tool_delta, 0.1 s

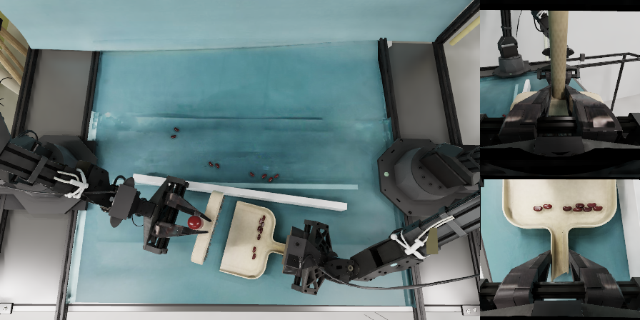R 135 763 -25, -50 85 14, 25 -1 97, 25. L -56 620 28, 95 -13 -27, -27 2 -96, 18. Camera 795, 3 97 25, 100 -3 0

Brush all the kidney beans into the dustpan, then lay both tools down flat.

R506511466506507496475 L502480496501498499482
